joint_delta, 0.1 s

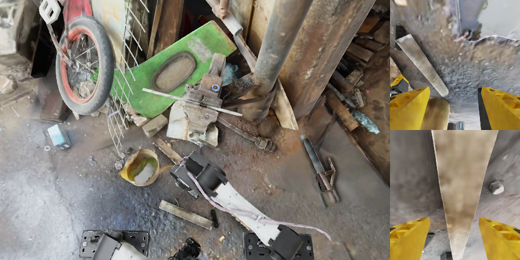R joints 51 180 95 -16 17 5, 234 -32 54, 10 -32 -94, 72 -63 29, 69. L joints -111 160 50 10 -12 16, -34 49 130, 26 8 -96, -76 63 -16, 74. Camera 50 7 1269, 36 1 -93, 2 -100 0

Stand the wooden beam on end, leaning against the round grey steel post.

R494522519512512492499 L500500500500500500501
